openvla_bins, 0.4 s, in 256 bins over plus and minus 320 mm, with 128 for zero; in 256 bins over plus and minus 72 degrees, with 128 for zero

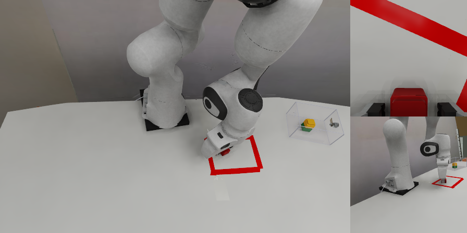R 179 117 799, -7 58 82, -87 37 -33, 49. Camera 728, 6 -58 -81

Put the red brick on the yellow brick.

128 128 128 128 128 128 149
